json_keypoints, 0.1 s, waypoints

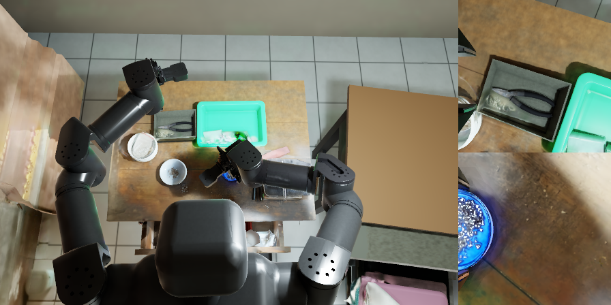R 375 -69 6, -1 0 -100, 80 60 0, 82. L 581 196 167, 0 0 -100, -94 -34 0, 50. Camera 57 -42 1259, 30 -1 -95, -1 -100 1
{"right": {"points": [375.4, -69.2, 126.1, 333.9, -99.9, 6.4, 415.4, -38.5, 5.9]}, "left": {"points": [580.3, 195.2, 286.5, 547.6, 183.5, 166.5, 613.5, 207.5, 166.6]}}

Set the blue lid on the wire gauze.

{"right": {"points": [377.6, -68.6, 159.9, 352.7, -87.4, 40.0, 401.8, -50.3, 39.8]}, "left": {"points": [580.2, 194.5, 286.4, 547.5, 182.9, 166.3, 613.7, 206.9, 166.6]}}
